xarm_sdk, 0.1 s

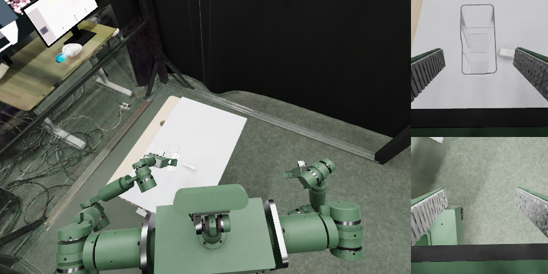R 315 -438 173, 30 -2 -96, -2 -100 1, 85. L 487 192 134, 50 -20 -84, -37 -93 0, 85. Camera -113 14 1265, 54 -3 -84, -8 -100 -2
right.set_servo_cartesian([314.9, -437.6, 173.3, 179.4, -17.2, -1.0])
right.set_gripper_position(850)
left.set_servo_cartesian([487.0, 192.4, 133.7, -180.0, -32.4, -21.7])
left.set_gripper_position(850)

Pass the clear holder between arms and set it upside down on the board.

right.set_servo_cartesian([315.1, -436.6, 173.3, 179.6, -17.2, -1.1])
left.set_servo_cartesian([492.9, 190.2, 122.5, -180.0, -32.3, -21.6])
